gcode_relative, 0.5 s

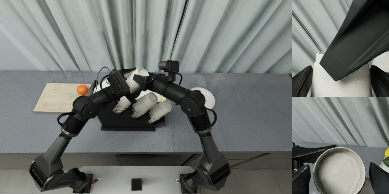R 307 -26 447, 65 73 -22, 57 -65 -50, 70. L 306 -6 435, 68 -73 -10, -65 -54 -53, 68. Camera -82 -27 883, 56 -2 -83, 1 -100 3

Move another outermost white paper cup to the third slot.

T1 G91 G1 X0.6 Y0.3 Z-0.9 A-0.2 B0.2 C-0.1 S59.5
T2 G91 G1 X0.4 Y-0.1 Z-1.0 A0.0 B0.0 C0.0 S63.8
